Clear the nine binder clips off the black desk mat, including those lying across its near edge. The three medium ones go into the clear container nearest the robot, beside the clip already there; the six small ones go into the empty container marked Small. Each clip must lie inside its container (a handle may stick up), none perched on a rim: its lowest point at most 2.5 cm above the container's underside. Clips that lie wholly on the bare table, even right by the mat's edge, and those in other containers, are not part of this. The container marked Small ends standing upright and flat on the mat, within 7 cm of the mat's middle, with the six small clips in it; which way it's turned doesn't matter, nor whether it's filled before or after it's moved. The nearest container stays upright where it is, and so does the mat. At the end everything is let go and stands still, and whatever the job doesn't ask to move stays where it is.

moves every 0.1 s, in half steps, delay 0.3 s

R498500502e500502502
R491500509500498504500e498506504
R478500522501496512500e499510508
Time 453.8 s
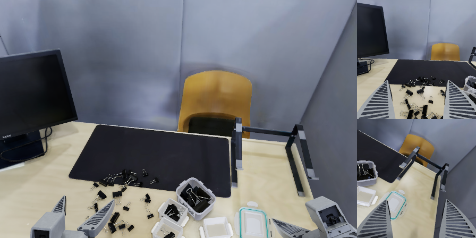C540 R578649338509565576588460524119e624610219 L443652345509534594600496491119e405606189

R469498535503496516500e497516514
R459494545506496520500e498522520
R450488556508492521500e496524526
R443482567510490525500e497526532
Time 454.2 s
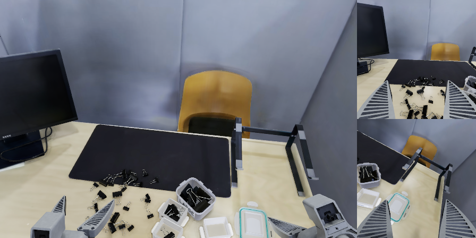C540 R575650339505565576589463526119e624610220 L443652345509534594600496491119e405606189

R435476571510488527500e495526539
R428468576510484527500e496526546
R424460580512482527500e496524552
R422454582514478527500e496524554
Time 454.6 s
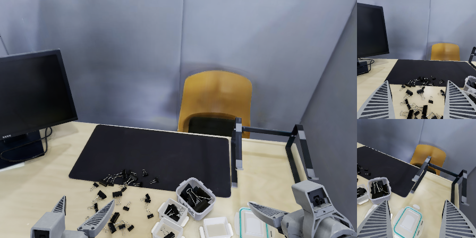C540 R562650350488562577593479531119e623616226 L443652345509534594600496491119e405606189

R420450579516476525500e494520557
R419448573516474521500e497516560
R419448565515470517500e497512564
R420450558517468513500e497506566
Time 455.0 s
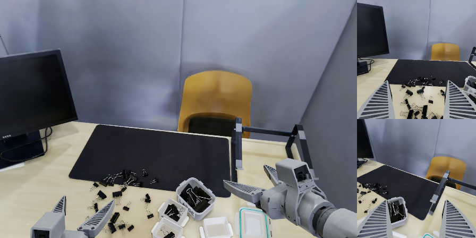C540 R544645364465553577590495544119e622621235 L443652345509534594600496491119e405606189

R424456548517466511500e497502564
R431464538516464505500e499496562
R438476525516462499500e501490562
R447488512516460495500e501486560
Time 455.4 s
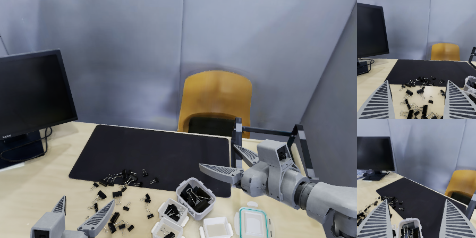C540 R525639373442542570577501563119e621624247 L443652345509534594600496491119e405606189

R458504501513460491500e502482556
R473518492511460487500e502476554
R489528485511460481500e504472550
R504540478508462477500e506470546
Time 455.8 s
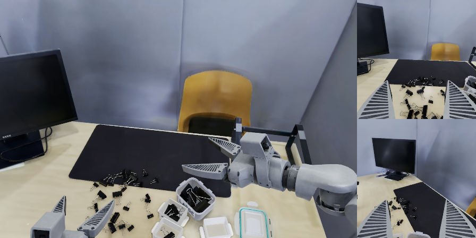C540 R511641374424538553555496583119e620622259 L443652345509534594600496491119e405606189

R522550470504464476500e505470540
R538558467502464474500e505468536
R551560466500468474500e507468532
R564554467498470474500e506468528
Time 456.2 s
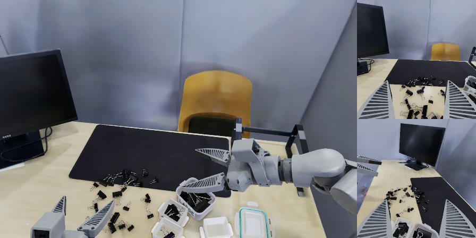C540 R508650367417546533531488594119e621619267 L443652345509534594600496491119e405606189

R571552464496472472500e506470524
R576544470496476474500e506472520
R574538472496480476500e505474514
R570532476496484480500e505478510
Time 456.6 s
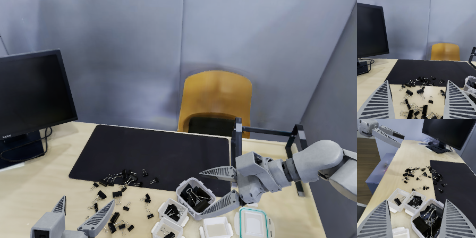C540 R521668355423564508502489599119e622612273 L443652345509534594600496491119e405606189

R559522481497488484500e505482508
R545516486497492488500e502486506
R528508494499494492500e500492504
R514502499e500496504
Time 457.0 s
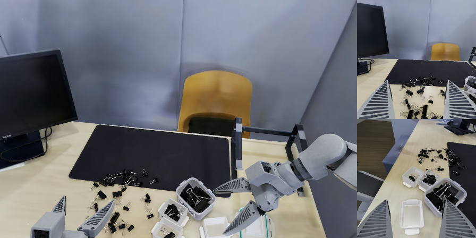C540 R535677347434575495487495599119e623608276 L443652345509534594600496491119e405606189

R504500500
hold
hold
hold
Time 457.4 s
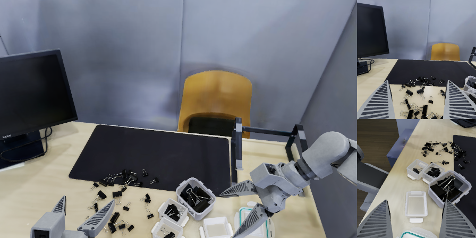C540 R540679346437578492484497599119e623607276 L443652345509534594600496491119e405606189

R500512498500500500460
R496522498500500500460
R492530499500500500478
R492526499
R492526499
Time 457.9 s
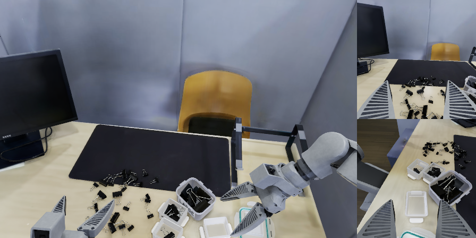C540 R540679346438578492483496599087e623607276 L443652345509534594600496491119e405606189

R492530499e498498506
R490532497e499496508
R489516509
R486518505500500500500
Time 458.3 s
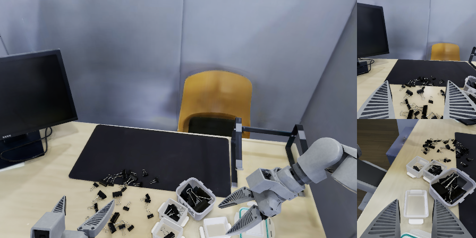C540 R539685345438578492483497598076e622609277 L443652345509534594600496491119e405606189

R488524501
R490530501
R490532499
R488530497
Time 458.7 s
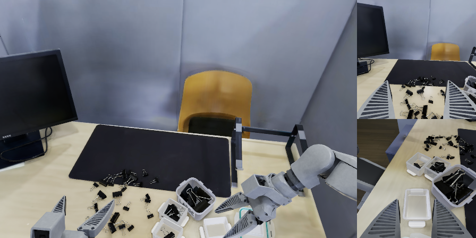C540 R537690345438578491482497598076e621609278 L443652345509534594600496491119e405606189

R490524497e498498504
R494520496e500494504
R495498510502500502479
R496496506502500502478
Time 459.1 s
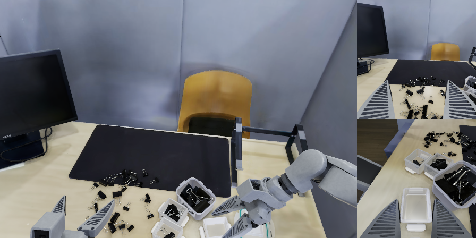C540 R535696344439578491482498598076e620611278 L443652345509534594600496491119e405606189

R496496502500500502481
R496498502500500502481
R496498500500502502481
R496484500
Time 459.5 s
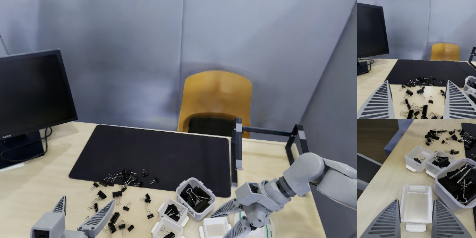C540 R535697345439578491482497598075e620610279 L443652345509534594600496491119e405606189

R498472500
R502448502
R502430504
R502414506
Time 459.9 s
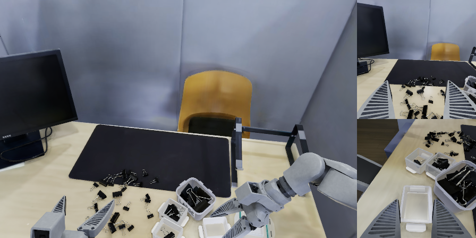C540 R534696344438578491482497598075e621609279 L443652345509534594600496491119e405606189

R502406504
R502408504
R504414504e511456507
R504450504e506468506
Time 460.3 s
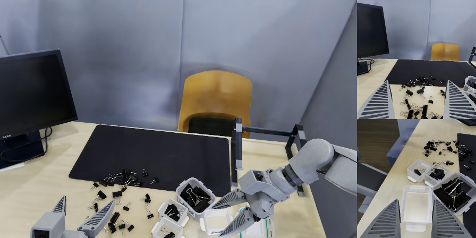C540 R534682344438578491482497598075e623604278 L443652345509534594600496491119e405606189

R505476510
R500494502
hold
hold
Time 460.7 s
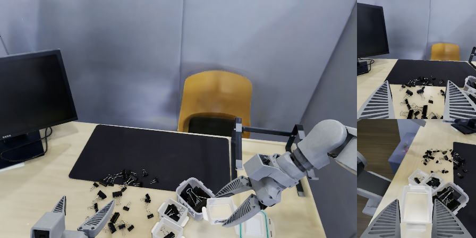C540 R534669345438578492483496598075e625598279 L443652345509534594600496491119e405606189

hold
hold
R495500512e497502508
R477502544502508502490e486508525
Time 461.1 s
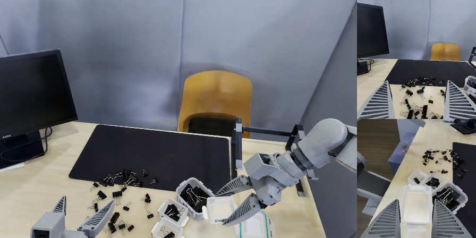C540 R534668345438578492483497598075e624598280 L443652345509534594600496491119e405606189

R453502588504520506490e473516544
R432502626505528510490e459522561
R415508647505534510490e442528577
R404514662505538510490e426530584
R398520660503540508490e410532585
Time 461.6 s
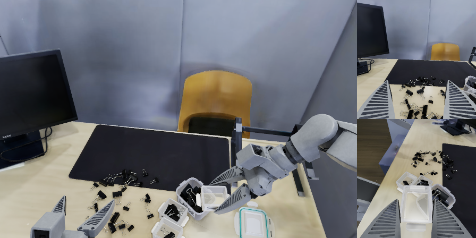C540 R528668357435576499493495600075e620600286 L443652345509534594600496491119e405606189

R398530651498542504490e396532582
R398536630496540502490e387528573
R404544606494536498490e384524561
R412548579492534497490e386520549
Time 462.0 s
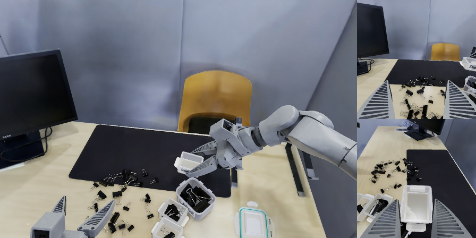C540 R510671391434572521522492597075e606605301 L443652345509534594600496491119e405606189

R422548552492528495490e394516534
R436544529491522493490e412512523
R451534514494516494490e433508513
R468520505496508496490e460506505
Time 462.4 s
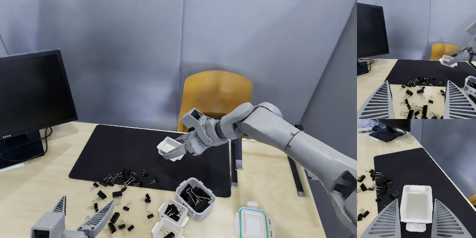C540 R493680412443575534547495588075e584609313 L443652345509534594600496491119e405606189

R486510499e484504501
R496504500
hold
hold
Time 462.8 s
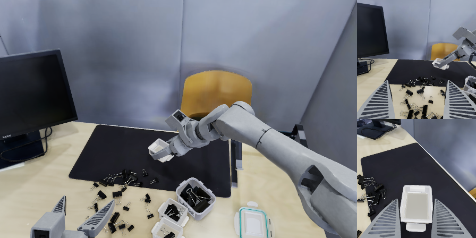C540 R485686415449578536554497584075e572610316 L443652345509534594600496491119e405606189

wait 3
R500512502
R500524502
R500530502502500502490
R500522500
R502524500
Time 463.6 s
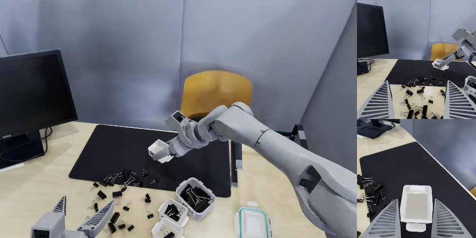C540 R485687415449578536555497583075e571611316 L443652345509534594600496491119e405606189

R502528504
R502526502
R498520500
R498518500
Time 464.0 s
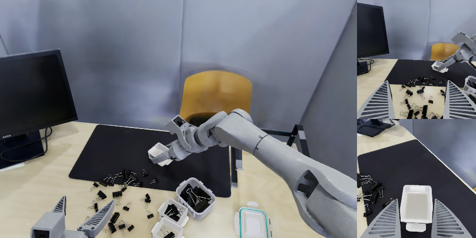C540 R485692415449578537555498583075e571613315 L443652345509534594600496491119e405606189

R498512500502500500516
R498504500502500500516
R498500500502500500513
hold
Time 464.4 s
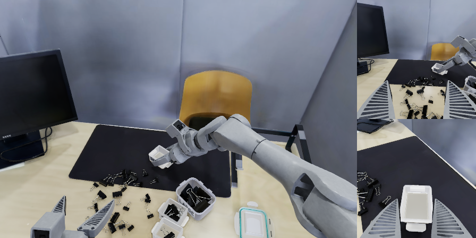C540 R485696416449578537556497583076e570615314 L443652345509534594600496491119e405606189

hold
hold
hold
R504478498
